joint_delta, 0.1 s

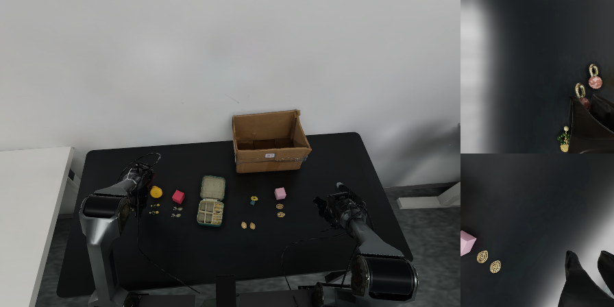R joints -7 81 -37 -16 40 56, 239 -369 139, 15 -21 -97, -79 -61 1, 26. L joints -5 124 -73 21 54 -116, 353 319 44, -10 31 -95, 99 10 -7, 14. Camera -80 -5 1050, 55 -4 -83, -5 -100 1

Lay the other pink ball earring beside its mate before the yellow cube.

R500500500500500500499 L524496530505455503496
